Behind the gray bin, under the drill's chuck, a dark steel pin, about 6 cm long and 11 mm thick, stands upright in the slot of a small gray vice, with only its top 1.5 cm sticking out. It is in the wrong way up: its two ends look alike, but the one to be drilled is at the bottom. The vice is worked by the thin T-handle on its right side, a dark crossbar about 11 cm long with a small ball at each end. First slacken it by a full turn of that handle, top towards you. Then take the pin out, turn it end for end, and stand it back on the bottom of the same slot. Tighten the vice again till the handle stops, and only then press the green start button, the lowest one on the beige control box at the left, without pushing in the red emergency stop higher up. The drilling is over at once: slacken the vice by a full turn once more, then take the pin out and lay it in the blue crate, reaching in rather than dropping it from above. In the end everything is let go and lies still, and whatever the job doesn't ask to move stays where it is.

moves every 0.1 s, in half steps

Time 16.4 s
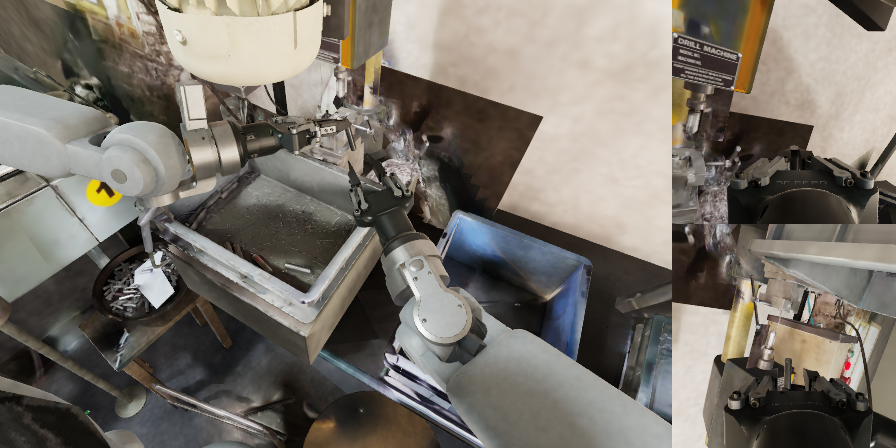C549 R511589368471490595407526474030e564553222 L507578376587511547548471417010e353552358

R492498533500500500493
R493498537500500500493e497524527
R493500537500500500492e499528526
R493500534501500501495
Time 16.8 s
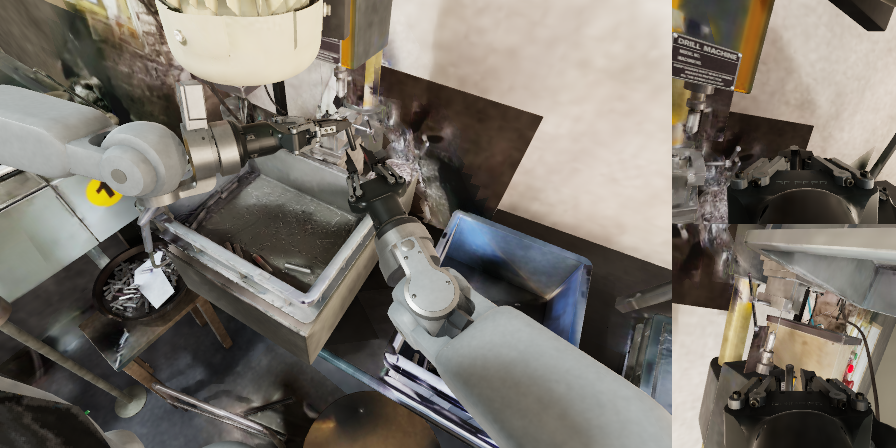C549 R510589375470490595407526474022e564556227 L507578376587511547548471417010e353552358

R495500520500500500477
R499500507500502500479
R501500501500500500489
R500500500500500500490
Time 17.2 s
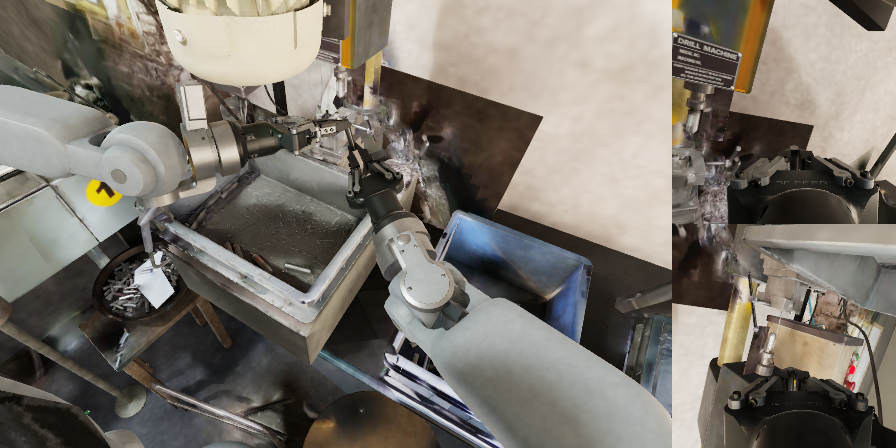C549 R509589376471490595407526474010e564556229 L507578376587511547548471417010e353552358

R500500500500500500490
R500500500500500500490
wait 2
L501500501500500500522
L501500501500500500522
L500500500500500500517
L500500500500500500505
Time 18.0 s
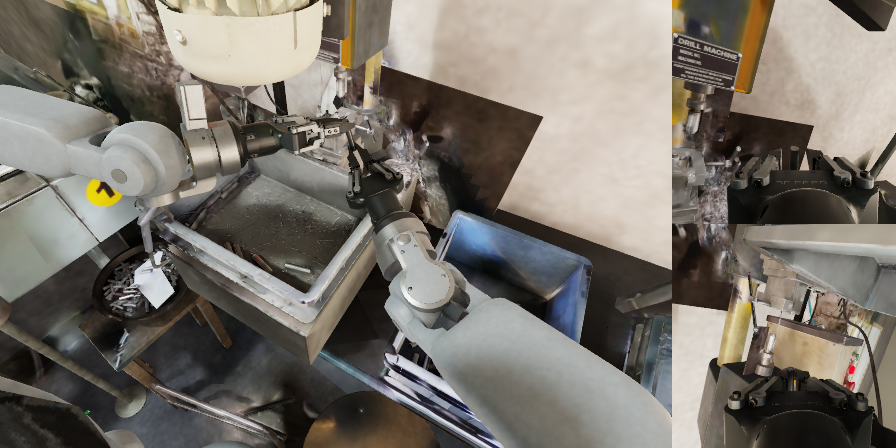C549 R509589376471490595407526474010e564556229 L507578376587511547548471417030e352552358

hold
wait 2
L482498490
L464496481
R500498500485498546490 L448496472501502501500
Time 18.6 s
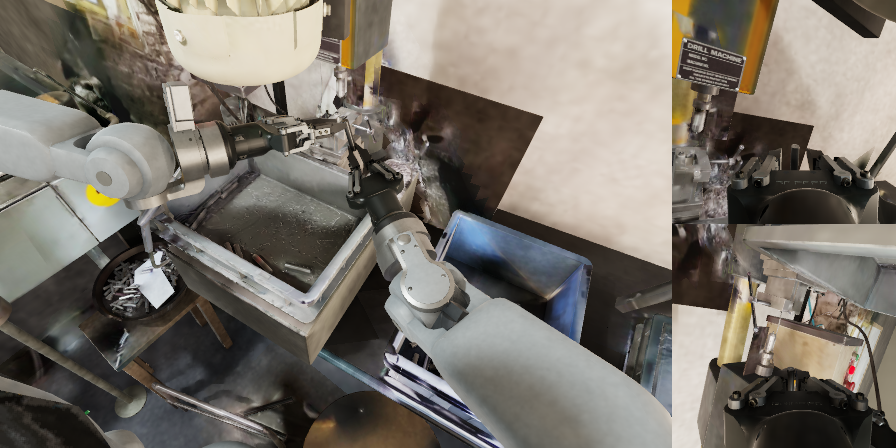C549 R510589376471491595405519473010e564557229 L502578374587511547548471417030e347553355

R500498500472494591490 L440496465503502503500
R496494499471492603490 L436494469509508505500
R499496499471492603490 L436492472514512505500
R499496499471492603490 L431492484516512506500
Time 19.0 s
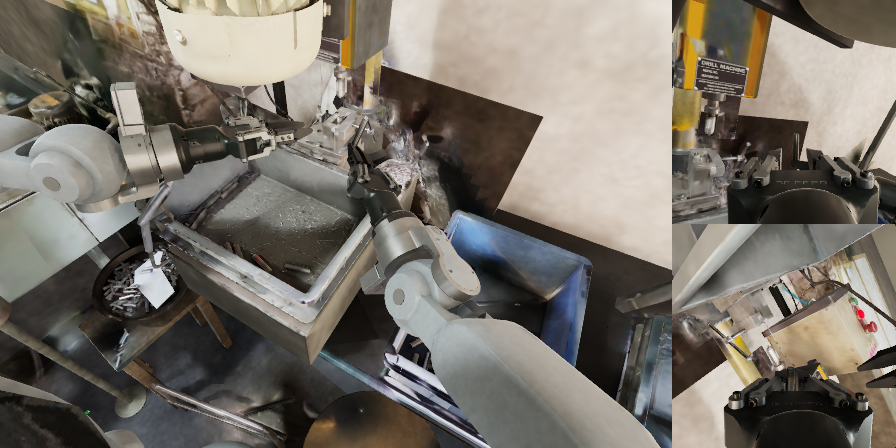C549 R509590376473492596423443473010e564565225 L489576369590510542544480412030e330558342

R501498499470494602490e500520492 L434494481517514508500
R503498500470494602490e500508494 L440492489517512508500
R497496500470492602490 L446492489515510508500
R500496500471492603490 L456490492512508505500
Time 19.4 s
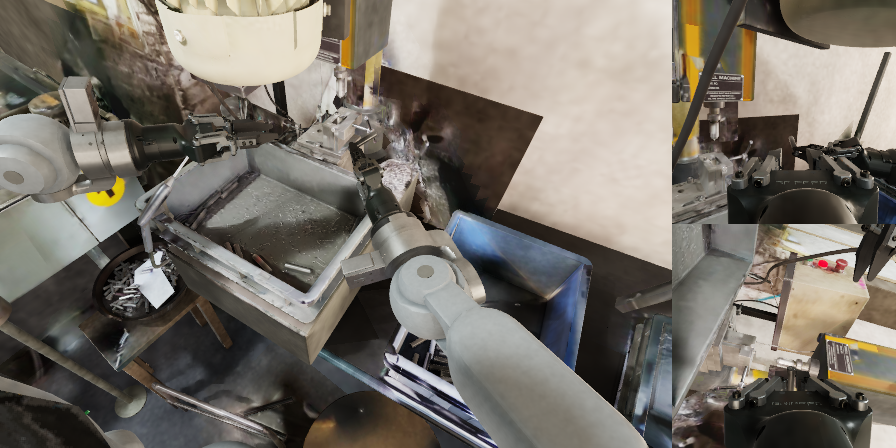C549 R508590376474494596489401491010e564570223 L477575366593511535536492407030e317566326

R504496501471494603490e500516494 L464492495509506502500
R507498501470494602490e500502497 L473496497509504502500
R503496500470492599490 L477498498506504503500
R498496514484500566490 L484498497503504503500
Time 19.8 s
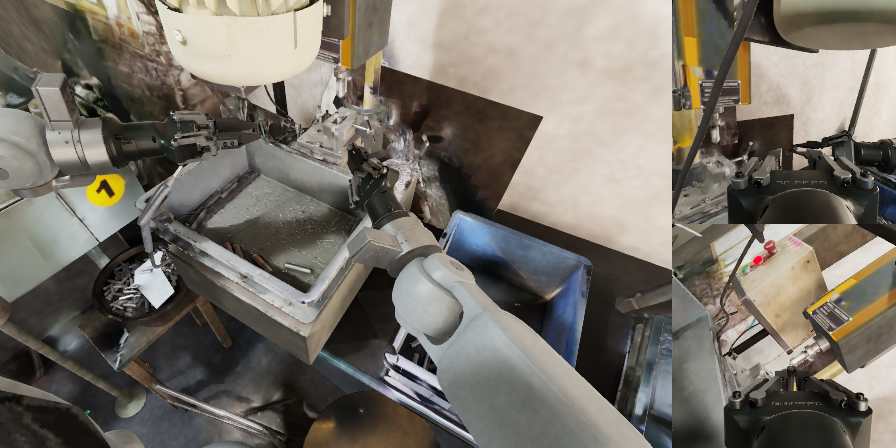C549 R507590376473496596558419512010e564573223 L472574365594511532532497405030e312569317

R494496527494510530490e496494537 L485498502504502501500
R484498539496514526490e494484557 L492500503
R477494544496514529490 L496502504
R475498545494514530490
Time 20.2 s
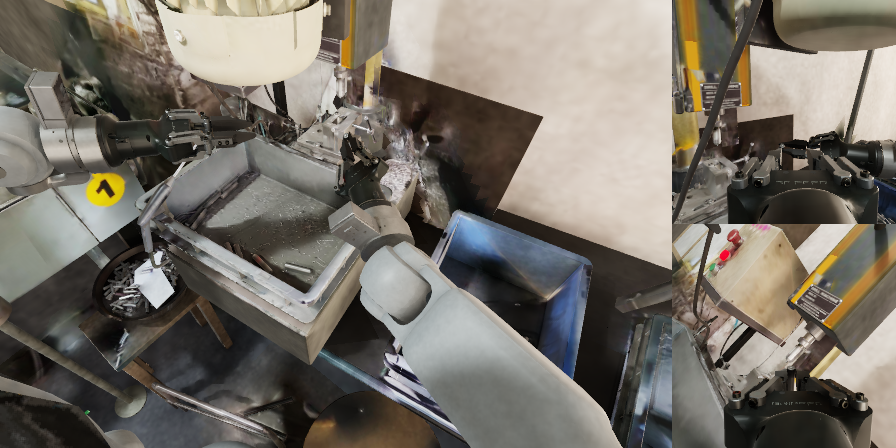C549 R505589384485495599575435508010e562574233 L470573365594510531531499405030e312570315

R480496546496514531490e484498566
R483494546496516531490e481486569
R480494546496514529490
R480496546494514530490
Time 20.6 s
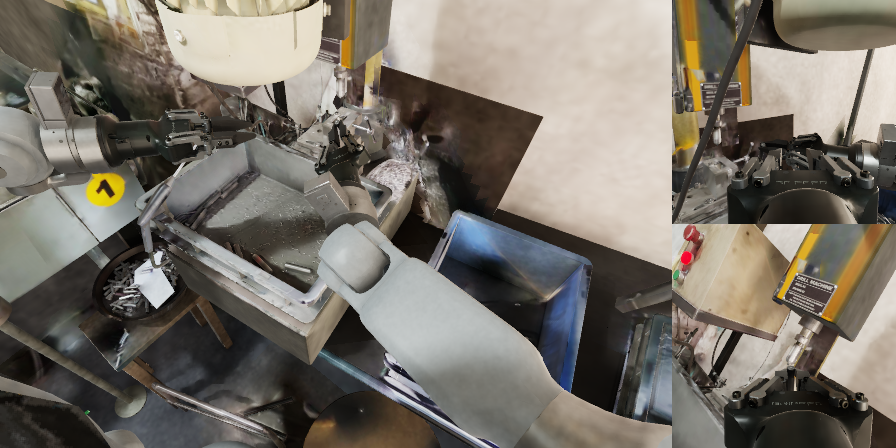C549 R501588394497497600589454501010e557574246 L470574365594510531531499405030e311570315

R485496546494516530490e470496567
R483494546496516531490e467484570
R481490548496516529490
R484496550496516529490
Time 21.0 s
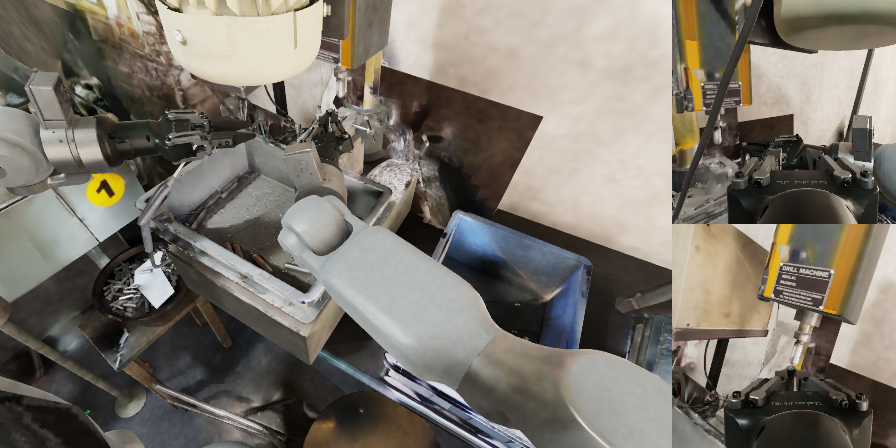C549 R498587403509502600597475491010e551574259 L470574365594511531532499405030e311570315

R487496553496514529490e459490563
R496502534497510519490e474468544
R506496529500506506490
R511508529
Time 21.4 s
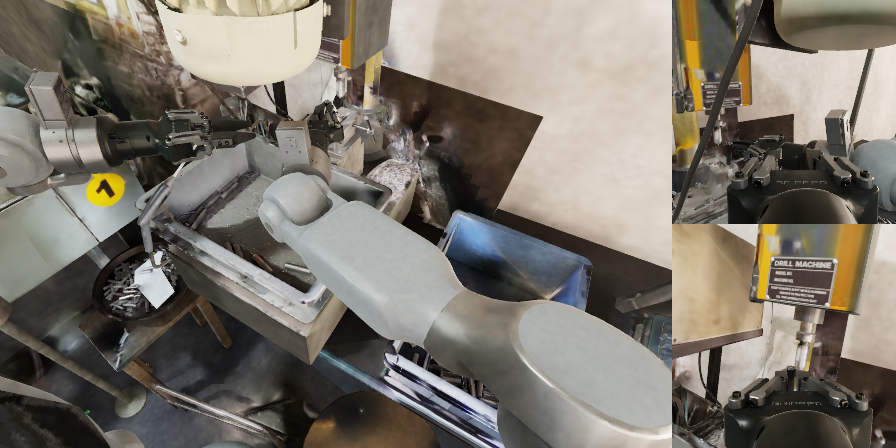C549 R497588411515505599598486486010e546571267 L470574365594511531532499405030e311570315

R511508529500502503490e486468522
R510508522e488458522
R508500518
R508504515
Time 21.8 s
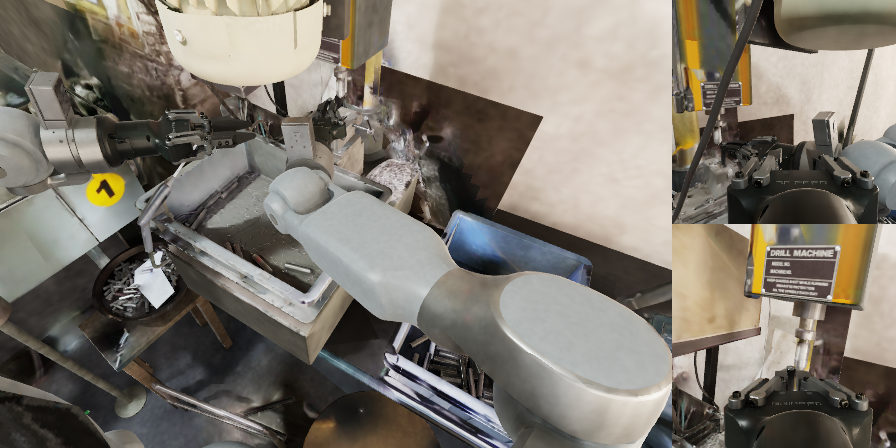C549 R498589415515505599598487486010e543567271 L470574365594511531532499405030e311570315

R508506512
R506504511e491472513
R505506510e491466513
R505498510
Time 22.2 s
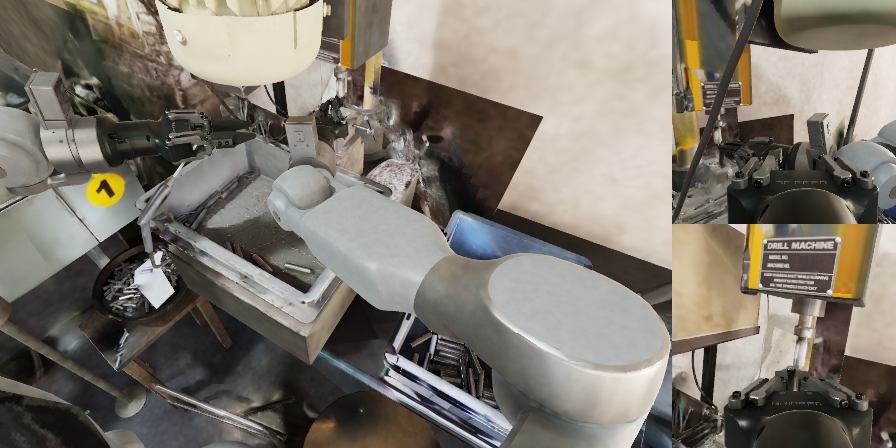C549 R499590417515505599598487486010e542563272 L470574365594511531532499405030e311570315

R506502511
R506504508
R502502504
Re496488504
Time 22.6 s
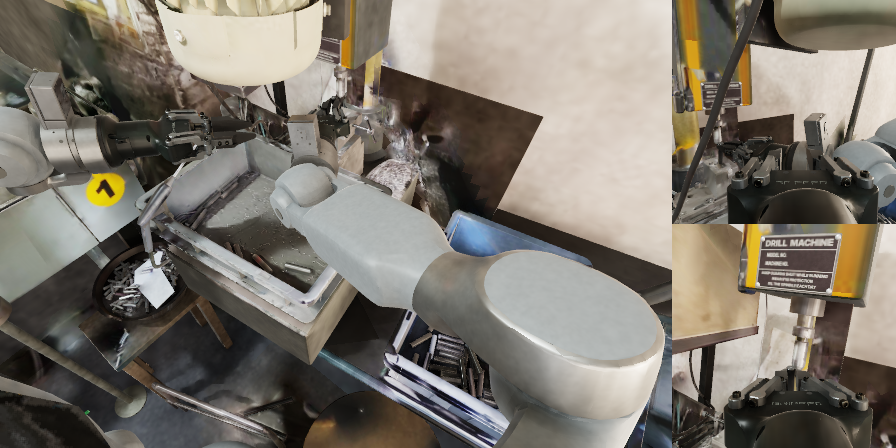C549 R500590418515505599598487486010e542563273 L470574365594511531532499405030e311570315

Re496488504
hold
hold
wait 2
R503506500499502501490 L480498501499502501500
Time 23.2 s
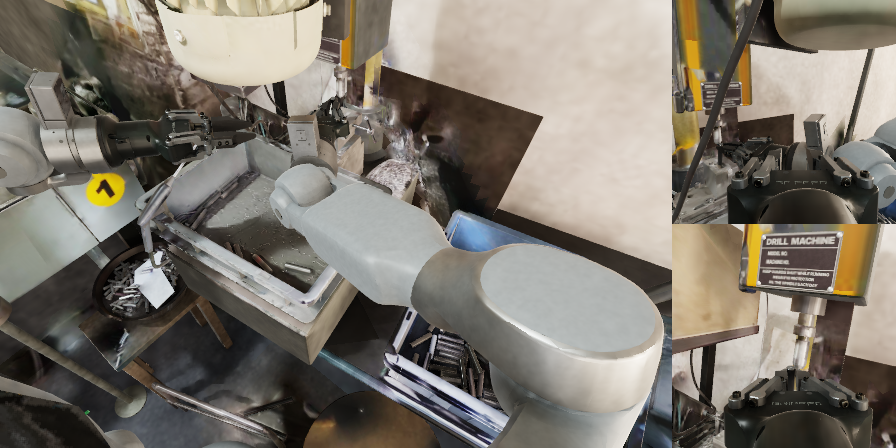C549 R500590418515505599598487485010e541562273 L470574365595511531531499405030e311570314

R503512500 L460498502499504501500
R500516500497500503490 L442492507500506500495
R501518501 L435494506501506501495
R503520506488500508490e497486503 L431494514501504501493
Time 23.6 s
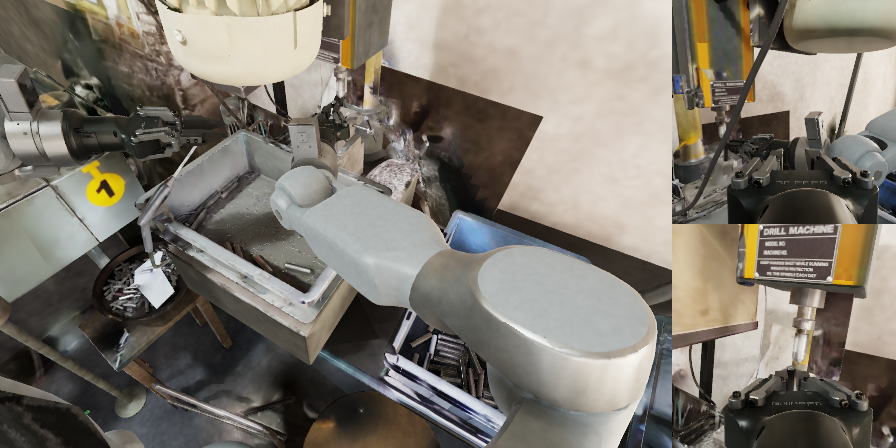C549 R500594418516509598598490485010e541562274 L458573365596512526526499403026e307574301

R506524511479500511490e497478503 L434496511500506500500
R507516517478498512490 L433496520499504501493
R509520517474500517490 L433496526499502504495
R509518514479500514490 L435496533500500503492
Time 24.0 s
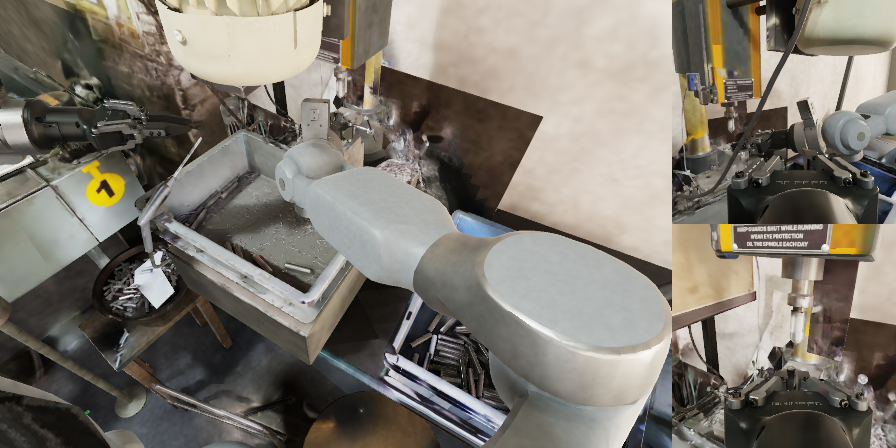C549 R502600421514528595599498487010e541559274 L445573368597514522522499403018e306576291

R506514514488500508490 L438498539500498503494
R505518507493500505490 L441498544499496504492
R500512503 L443498545499494504495
R499510499e497494503 L446498548500494506495
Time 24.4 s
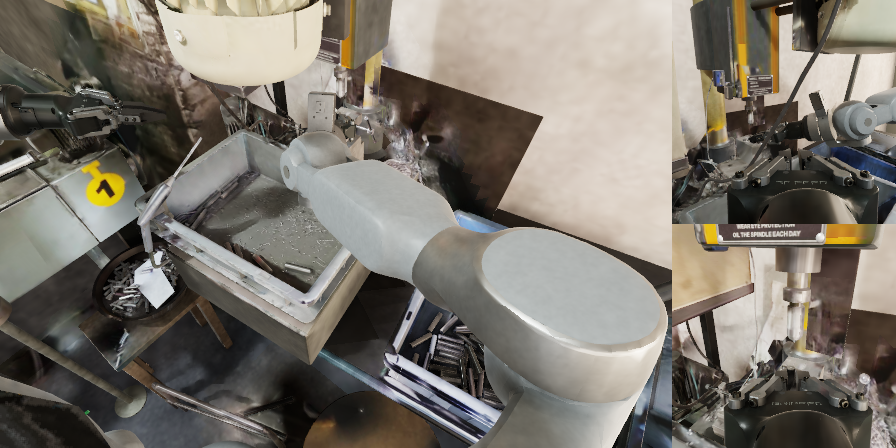C549 R503602422513532594599500487010e540559275 L433573376596517524525499403009e305576289

R500506500e497490503 L449500551499496507500
R497500500500500497519 L455498556499496507500
R497500500500500500519 L461500562499496507500
R496492480500500500515 L469502564499496507496
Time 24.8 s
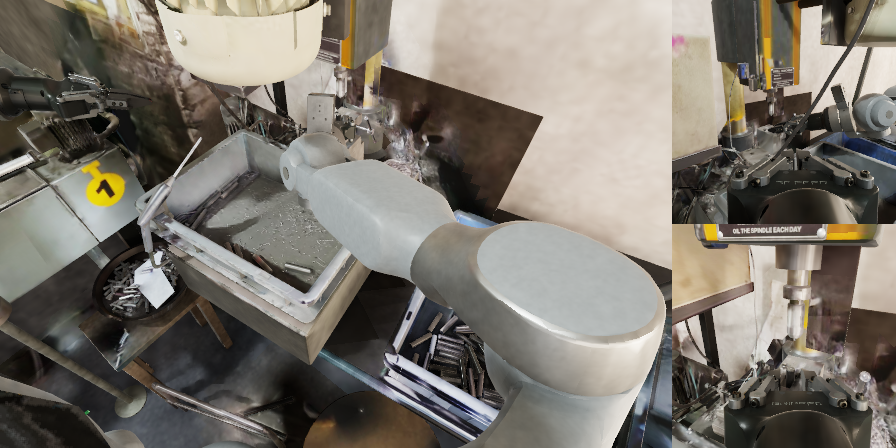C549 R503602421513532594599499486025e540557274 L424574387594522526527499404003e306573293

R494484462 L475502566498496509500
R496480445500492500500 L482502567498498509500
R498482436499484501500 L485502570498498509500
R516490434497476500490 L485504570498496509500
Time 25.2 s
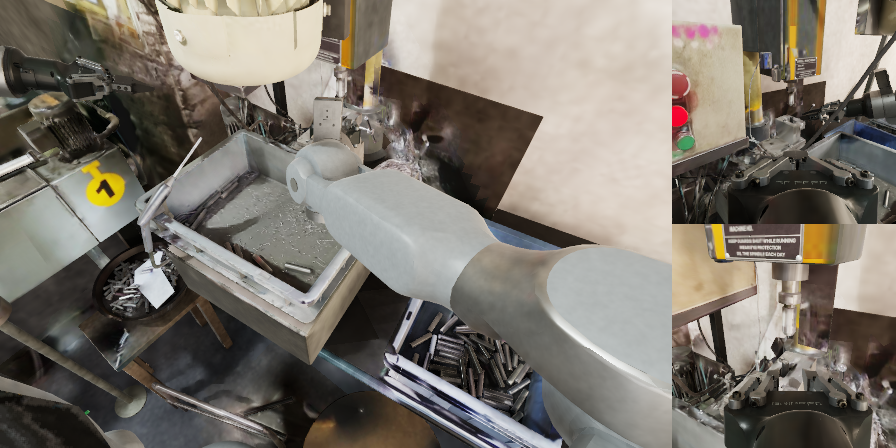C549 R503599411506532594600500494026e548554265 L421575401592529527529499404000e307570304

R524496435496468499490 L485502570498496509500
R538502440496466499485 L487502569496498507500e516470554
R541500448496466499490 L487500572496498507500e518472554
R545506468496466499492 L487502572498496509500
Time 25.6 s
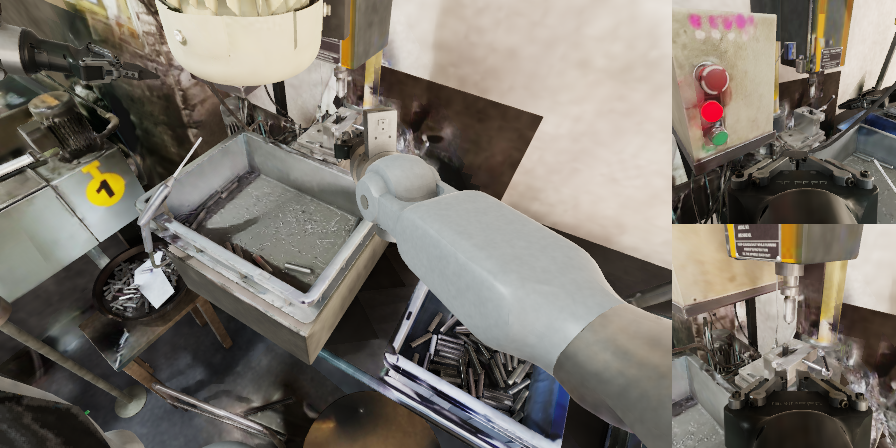C549 R507598399480535592598500521010e556551250 L418576414589536528530499405000e311565315

R552506487496468499500 L487502572498496509500
R553514510496472499491 L487502569498498509500
R545516527499474499494 L485500570498496509500
R521522540499488499500 L486500563496496507500
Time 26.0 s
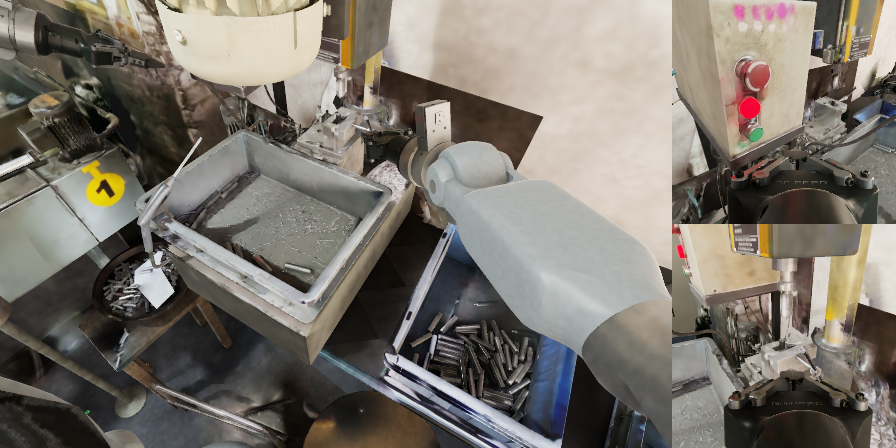C549 R514600401462537585591500541000e556551250 L416577428586542529532499405000e316563325

R502526542 L490500556497498506500
R495496539 L492498544499498504500
R515468537 L493498537499498504500
R534464549 L496498529
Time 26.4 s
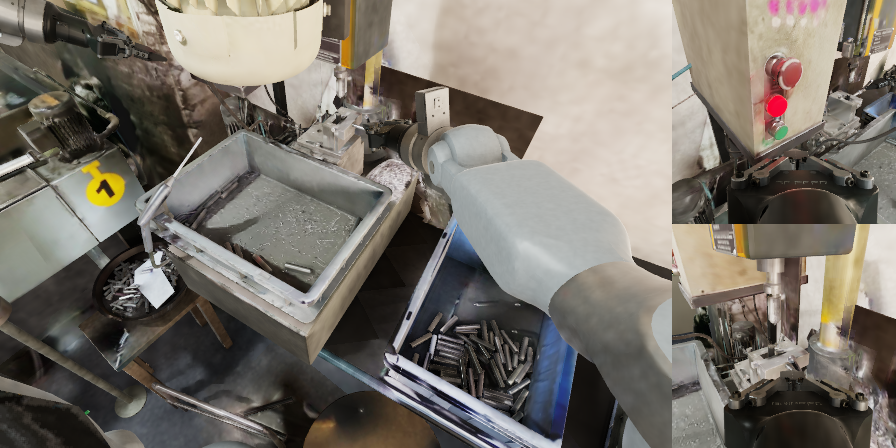C549 R515599409461538584591500542000e552552258 L414578436584546529533499406000e321562332

R537476558 L500496521
R541506556 L498498517499500501500
R542530552 L499498516
R536554538 L502494510
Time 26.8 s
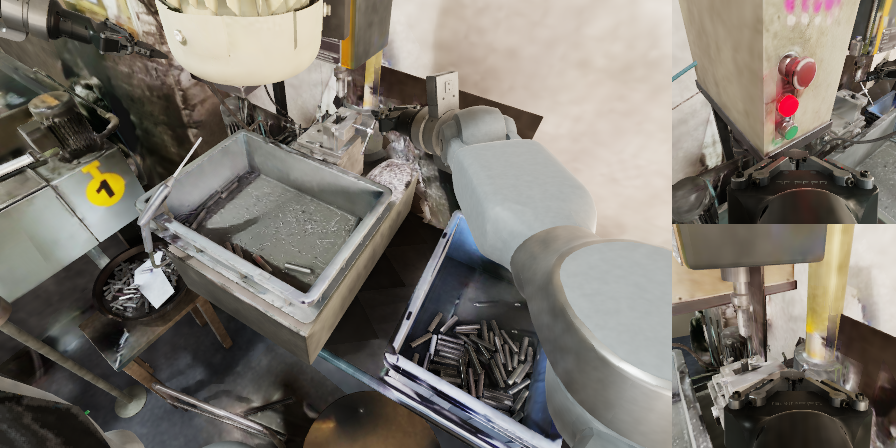C549 R520599420461537584591500542000e546555267 L413578440583547529534499406000e323561335

R530568524 L502494504
R511576499 L504494498
R500576482 L506496497
R482566463 L506496500
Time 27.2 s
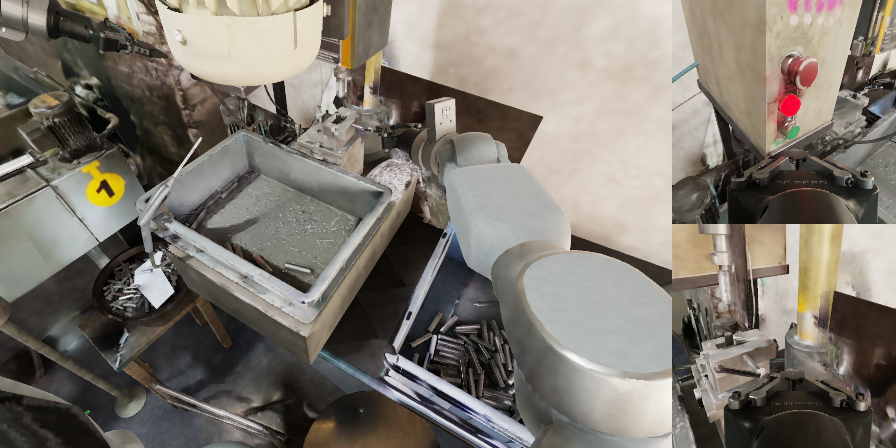C549 R523611420463536586592499540000e545561269 L413578440583547529534499406000e323561335

R466556448 L506496500
R454528440 L504496498
R449506438 L504496498
R452474446 L504496498
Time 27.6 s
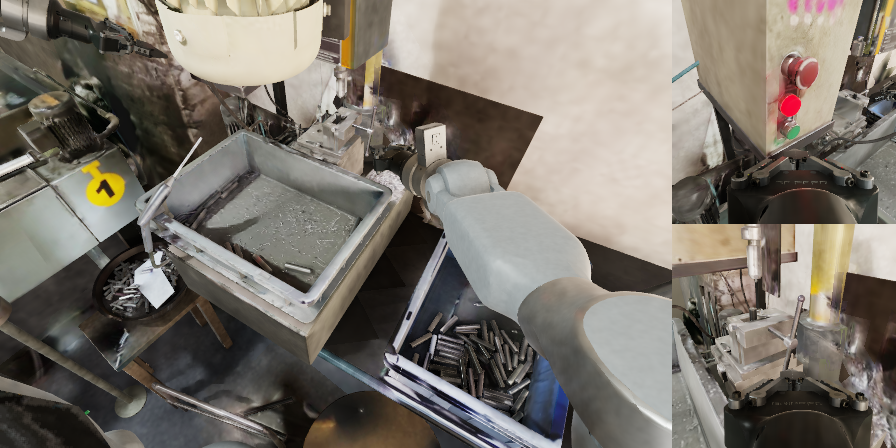C549 R519615410464538585592499539000e551559260 L413578440583547529534499406000e323561335

R454456453 L504496498
R465438474e509452478 L504496498
R475428491e501452490 L504496498
R483438507 L504496498
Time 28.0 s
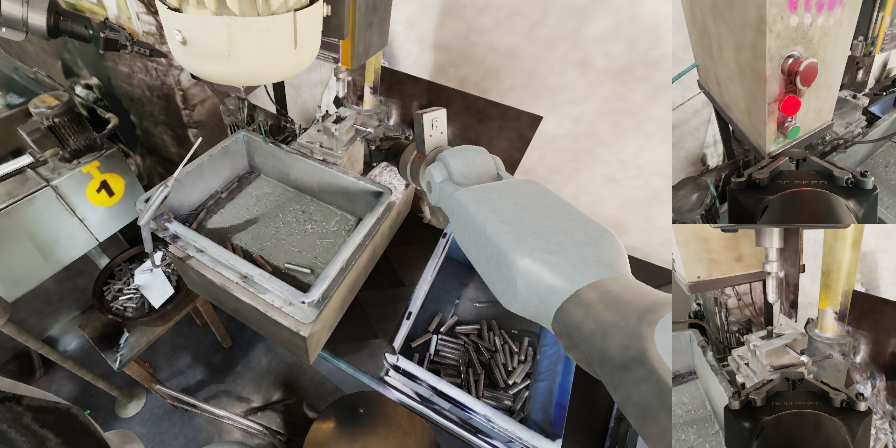C549 R515605406463538585592500540000e554552255 L413578440583547529534499406000e323561335

R489450512 L504496498
R499468516 L504496498
R508478515 L503498500
R508486512
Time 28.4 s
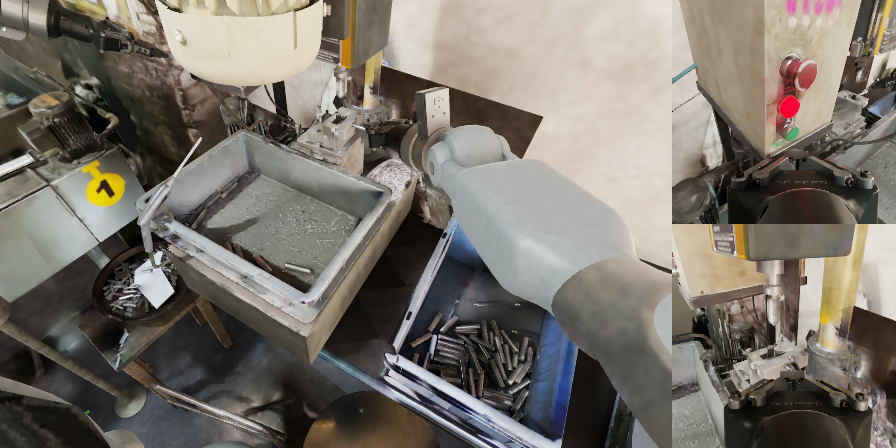C549 R515599408462538585591500541000e553550257 L413578440583547529533499406000e323561335

R506490508
R505492507
R503494506
R504494504
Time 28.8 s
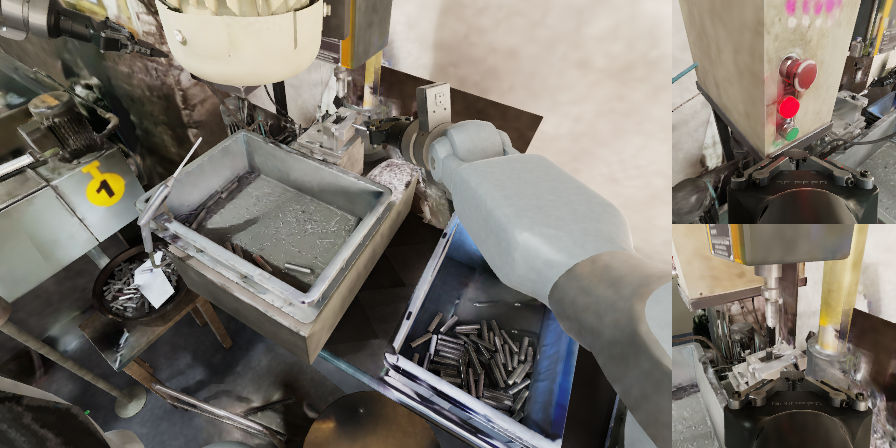C549 R515599409461538584591500542000e552549258 L413578440583547529533499406000e323561335

R506494503
R508494491
R509494478
R510494471
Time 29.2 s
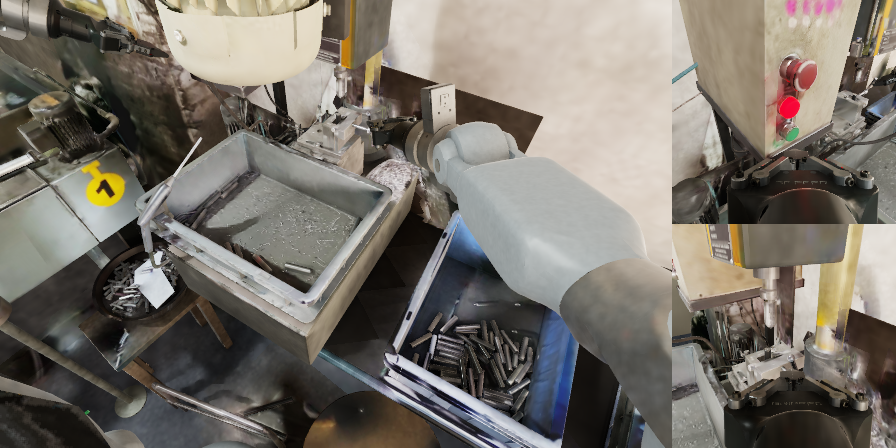C549 R517597407462537585591500541000e553549255 L413578440583547529533499406000e323561335

R507496471
R503500476
R500502482
R499502486
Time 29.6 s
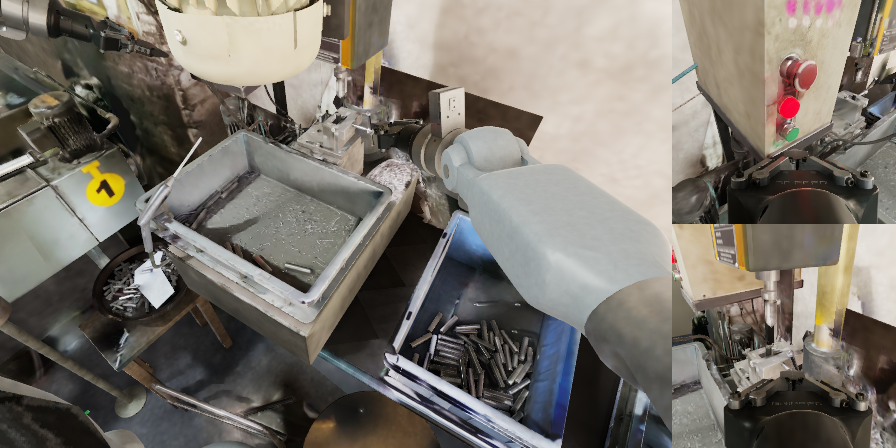C549 R518596403462537585591500541000e555548251 L413578440583547529533499406000e323561335

R502500489
R504500490
R502502489
R502502489
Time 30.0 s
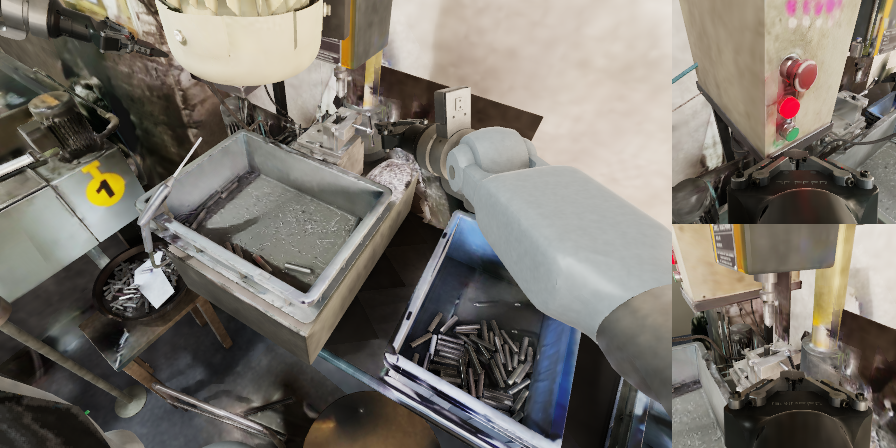C549 R520595402462537585591500540000e556547250 L413578440583547529533499406000e323561335

R502502489
R500502492
R495506493
R494506495
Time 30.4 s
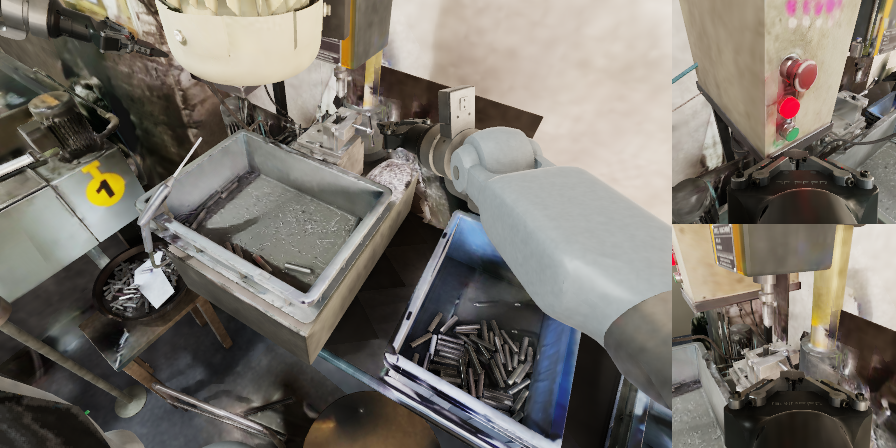C549 R521595401462537585591500541000e556547249 L413578440583547529533499406000e323561335

R496506496
R496506496
R496506496
R496506496
R496506496
R496506496
R498506496
R500504497
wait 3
L517506502
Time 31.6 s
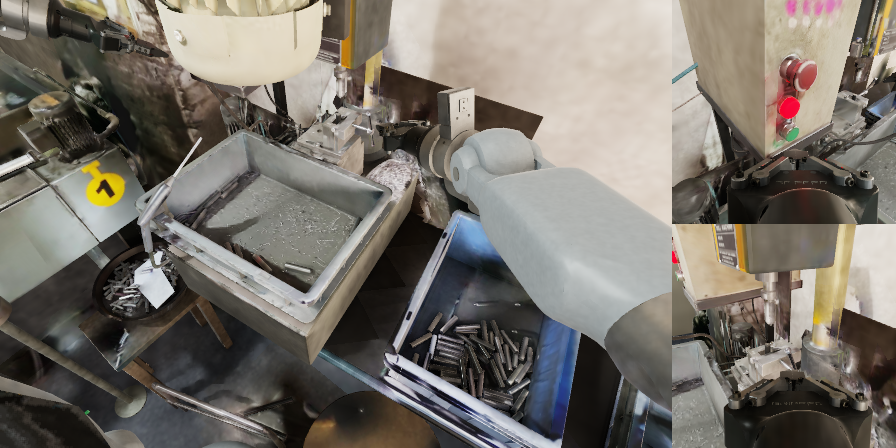C549 R520595400462537585591500541000e557547249 L414578440583547529534499406000e323561336

L534514507
L544520508
L541522508
L530516508
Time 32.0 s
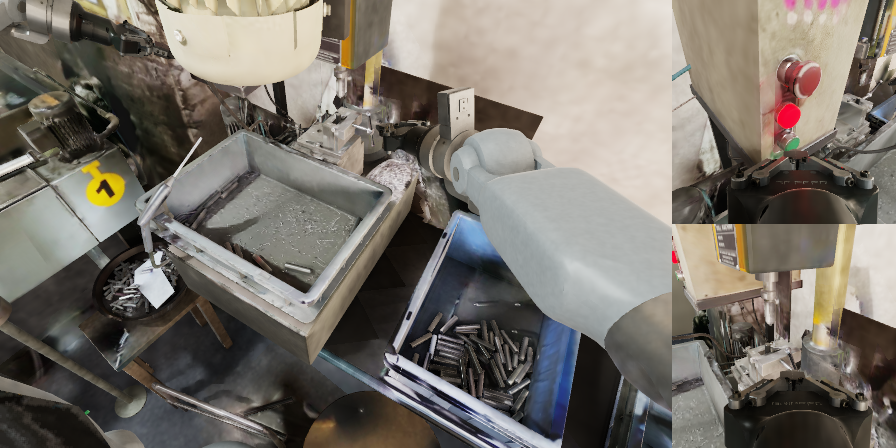C549 R520595400462537585591500541000e557547249 L422580442584547529533499406000e326561338

L520514507
L510508509
L505506510
L502504507
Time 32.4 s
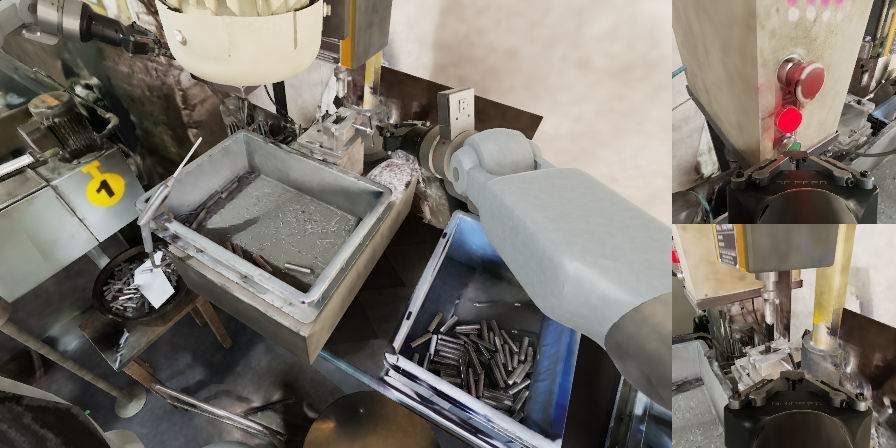C549 R520596400462537585591500541000e557547249 L424581444584547529533499406000e327560340

L502504507
L502504507
L502504507
L502504507
